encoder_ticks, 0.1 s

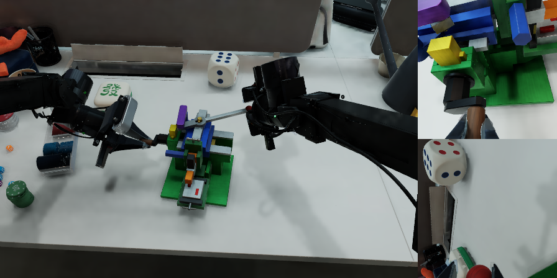R joints 24 110 81 -7 1 90, 509 -86 139, 72 31 -61, -56 -24 -79, 29. L joints -3 121 91 -46 58 95, 431 137 94, 6 -86 -51, -96 8 -25, 14. Camera -32 -36 616, 68 5 -73, 7 -100 0
2320,3298,2971,1966,2054,3070,29,2017,3429,3085,1520,2712,3125,14

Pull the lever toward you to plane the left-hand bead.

2320,3298,2971,1966,2056,3071,0,2017,3429,3085,1520,2712,3126,0
